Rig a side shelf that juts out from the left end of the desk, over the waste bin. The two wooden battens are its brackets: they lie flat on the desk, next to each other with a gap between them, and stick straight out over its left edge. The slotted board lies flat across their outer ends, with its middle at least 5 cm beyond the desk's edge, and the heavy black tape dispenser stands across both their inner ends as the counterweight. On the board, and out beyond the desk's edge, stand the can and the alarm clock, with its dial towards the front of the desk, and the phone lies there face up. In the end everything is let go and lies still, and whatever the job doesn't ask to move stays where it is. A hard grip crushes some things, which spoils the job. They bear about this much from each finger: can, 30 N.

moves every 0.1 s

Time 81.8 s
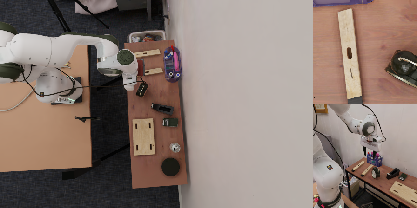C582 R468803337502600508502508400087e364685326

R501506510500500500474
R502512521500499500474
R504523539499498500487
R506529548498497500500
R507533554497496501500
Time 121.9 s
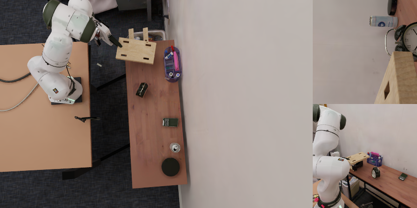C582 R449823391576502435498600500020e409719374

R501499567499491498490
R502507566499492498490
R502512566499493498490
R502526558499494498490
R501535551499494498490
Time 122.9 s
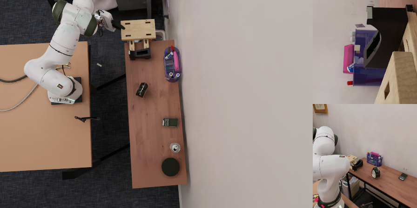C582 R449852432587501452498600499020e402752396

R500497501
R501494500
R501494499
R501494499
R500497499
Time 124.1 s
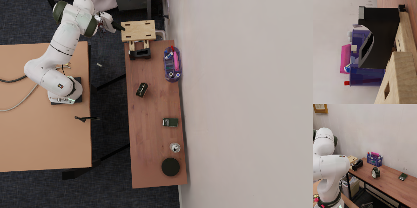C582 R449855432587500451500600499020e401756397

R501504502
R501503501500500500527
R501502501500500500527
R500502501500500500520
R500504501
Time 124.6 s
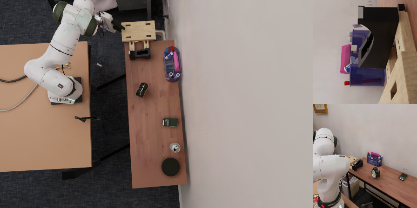C582 R449855432587500451500600499045e401756397

R500504500
R501503501
hold
hold
hold
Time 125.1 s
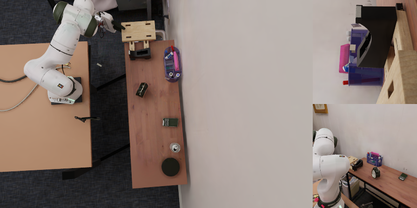C582 R450856432587500451500600499045e400757397

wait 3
R488500506
R476500512
R466493517502503500537
R465488517504507501537
R478465511508513503522
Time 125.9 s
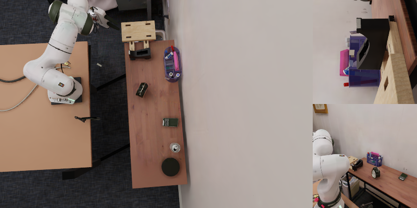C582 R437852439584503446499600504080e395756399

R489446504511516504500
R502436490514519504500
R507442479515521504500
R516462456516525502500
R521473443519528501500
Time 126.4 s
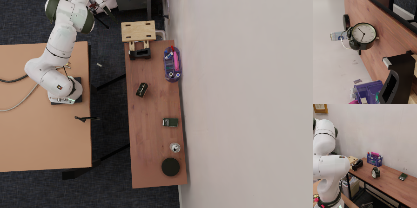C582 R440825429557525422502595532082e403735388

R526485434521531499500
R526491434522532497500
R524498435521534494500
R522501435521536492500
R523501437520538491500
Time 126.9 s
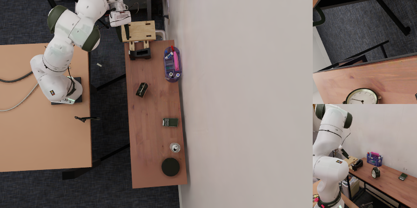C582 R455821395507556417542574553082e415713361

R523500439519538489500
R523501441517539487500
R521501442516539486500
R522501443514539486500
R522500444513539485500
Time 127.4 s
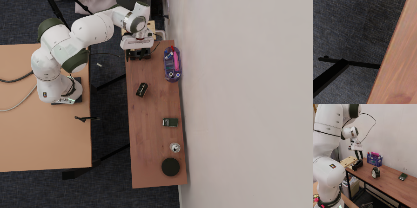C582 R469821363473580446588543520082e411699337

R522501446512539484500
R523501445511539484500
R525500443510539484500
R526500443509540483500
R527500442507540483500
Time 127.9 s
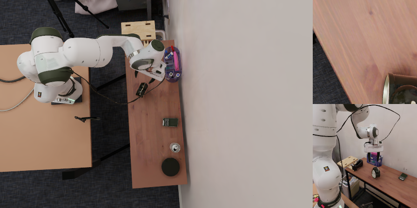C582 R484821332475595484588515455082e403693324

R527500442506539483500
R529500442505537484500
R529500441505536484500
R529501441504534485500
R530503441504532486500
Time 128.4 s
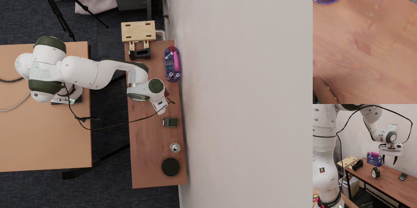C582 R499821299500600501542501409082e402694314

R530511441503529488500
R531516442502526489500
R526532452501522490500
R522541462501519491500
R512539480501513494500
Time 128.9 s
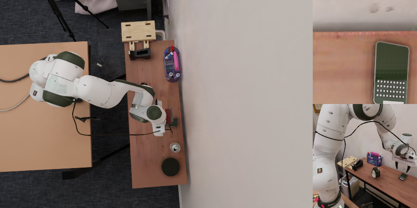C582 R512836273519598499501499400082e413703305

R506528492501507497500
R502510501501503499500
hold
hold
hold
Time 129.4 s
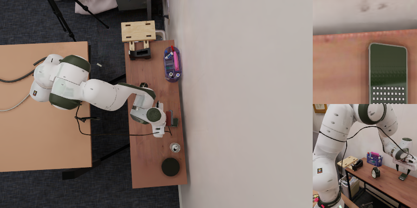C582 R513841272520598499497500400082e417707303

hold
hold
R506508500
R514516500
R526533500
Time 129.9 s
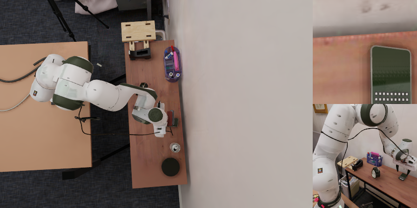C582 R516845273520598500497500400082e421710302

R533542499
R527541499
R519534498
R509520498
R506514498
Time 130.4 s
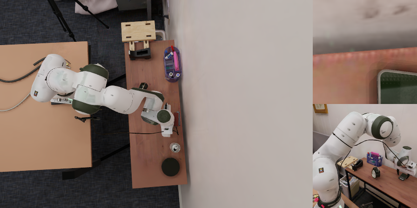C582 R526862273520598500497501400082e432725300

R503507499499500500460
R502503499499500500460
R501500499500500500460
R499500499500500500460
R500500498500500499460
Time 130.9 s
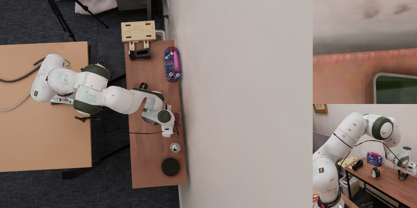C582 R526863272520598499497500400057e433726300

R500500499500500499460
hold
hold
hold
R500486500
R500473500
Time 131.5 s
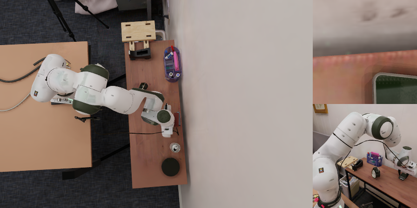C582 R526860272521598499497500400057e431723301

R498449503500497501490
R496437507500493501490
R491433518500490500490
R485437526500489500490
R478451542500488501490
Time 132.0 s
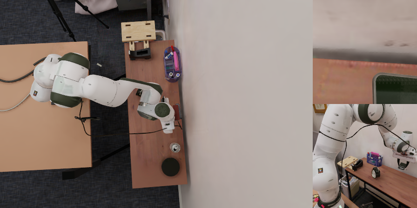C582 R523828281521598502513500401057e416705306

R475460550500487501490
R471477559501485500490
R469487561501484500490
R469496562500484500490
R471498563500483499490
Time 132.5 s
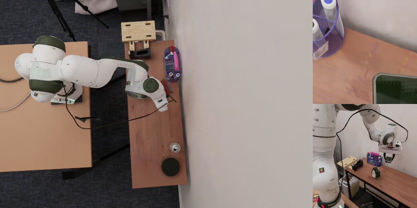C582 R508818313518598509542500409057e400693317

R470500564500482499490
R470501562500482499490
R471499562500482500490
R471499563501481500490
R471499563500481500490
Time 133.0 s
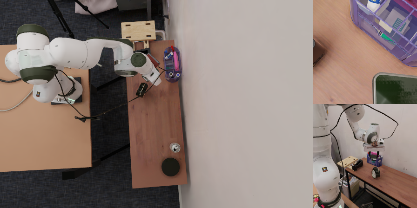C582 R492819347514598515572500430057e391688326

R470500563500481499490
R471500564500481499490
R471499563501481500490
R472499562501482500490
R472499563500482500490
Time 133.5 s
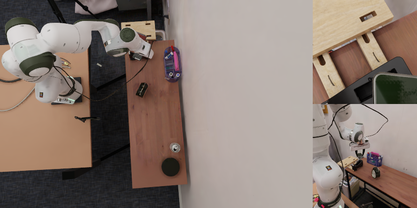C582 R476819381508598519592500461057e386688332

R472500563500483500490
R473501564500484500490
R474505563500485500490
R474509563500486500490
R475522560500487500490
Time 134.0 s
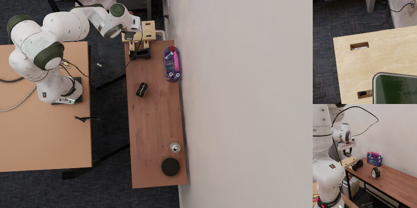C582 R460822415502598521600500490057e392691338

R478532556500488500490
R486547542500490500490
R493554530500492500490
R500546514500495499490
R502532507
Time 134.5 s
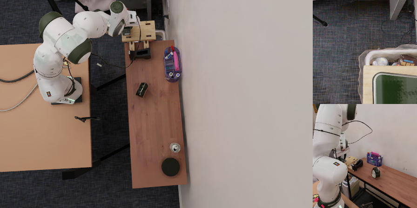C582 R452845431498598521600501506057e412703347

R503511501
R502502501
R502499502
R502499501
hold
hold
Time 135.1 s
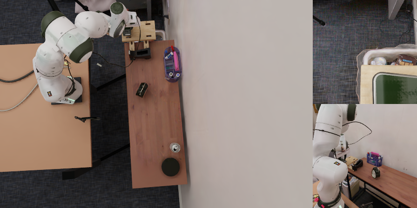C582 R453846432499598521600500506057e414705349

R501507500499499500490
R500514500
R500516501
R501512502
R502505501
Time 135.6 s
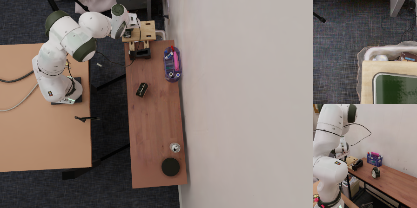C582 R453852431498598520600500507057e416708351

R501503501
R501502501500500500524
R501502501500500500524
R500502501500500500519
R500502500
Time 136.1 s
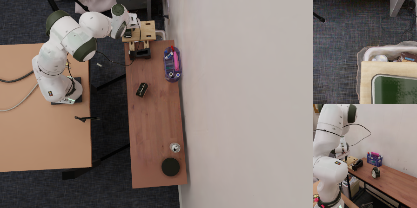C582 R453852432498598520600500507080e416708351

hold
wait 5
R500489495500501500508
R501478490500501500508
R505469467499503500500
R508468449498505500500
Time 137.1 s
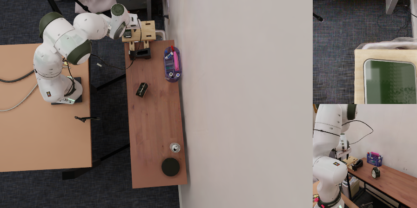C582 R456844423500598519600500503087e411702345

R510474436497507500500
R509478437497507501500
R509481437497508501500
R511482435497509501500
R511484435496510501500
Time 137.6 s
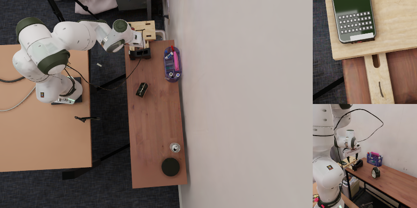C582 R463833389502599513599500486087e394690333

R510485437496510501500
R512485436496510501500
R512485434496511501500
R512485435496510502500
R511485437496509502500
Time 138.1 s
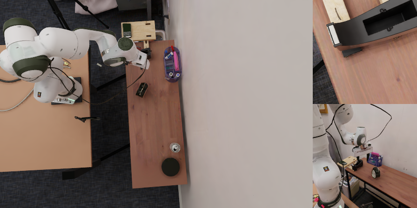C582 R470825355502600505594500467087e382687330

R512485436497509501500
R513485436497508501500
R511486439498506502500
R511487443498505502500
R508489459499503501500
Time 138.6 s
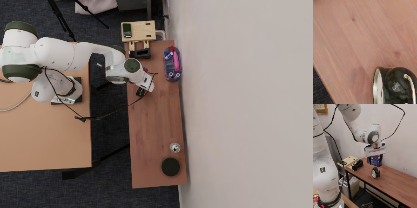C582 R476818323500600500589500454087e380686326

R505493472499501501500
R501497491
R500499497
hold
hold
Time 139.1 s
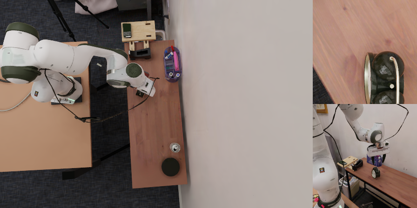C582 R477817318500600500589500454087e381686325

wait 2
R504509510
R508517519500498500500
R509542517500497499500
R506559507500497499500
R502563499
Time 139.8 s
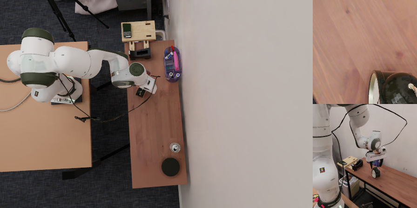C582 R479836324499600501591501458087e395690321

R503552499
R504529499
R503519500
R502507499499501500460
R501501499499500500460
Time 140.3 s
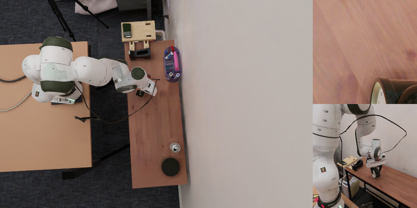C582 R480849324500600500590500457062e408697317

R501499500500500500460
R500499499500500500460
R500499499500500500460
R500499499500500500460
R500499499500500500460
